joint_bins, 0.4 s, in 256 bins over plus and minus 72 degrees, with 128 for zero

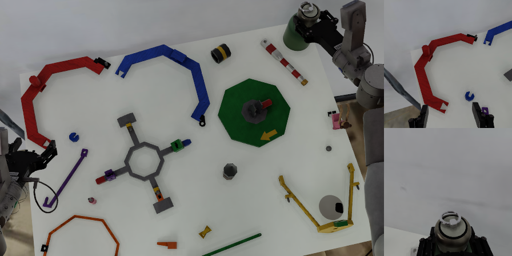R joints 21 27 4 -68 13 13 29, 655 -367 116, 93 25 -26, 26 -96 0, 50. L joints 8 20 -19 -117 4 54 -42, 467 330 105, 77 -23 -59, -28 -96 -1, 70. Camera 156 33 960, 31 -6 -95, -21 -98 0

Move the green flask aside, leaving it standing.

128 128 128 129 128 127 128 34 128 128 128 128 128 128 128 255
